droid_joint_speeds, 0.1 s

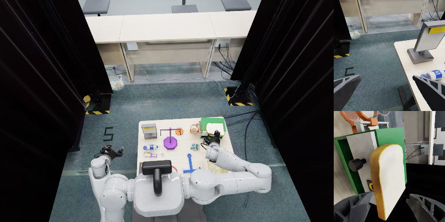R joints -36 -3 -8 -118 24 42 -30, 422 -429 194, 80 -31 -51, 46 -22 86, 56. L joints 119 -78 -123 -132 1 49 -46, 353 315 227, 77 -19 -61, -23 -97 1, 79. Camera -155 -43 1414, 56 -1 -83, -5 -100 -2

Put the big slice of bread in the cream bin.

[0.00, -0.32, 0.00, 0.49, -0.10, -0.16, 0.03, 0.28, 0.00, 0.00, 0.00, 0.00, 0.00, 0.00, 0.00, 0.00]
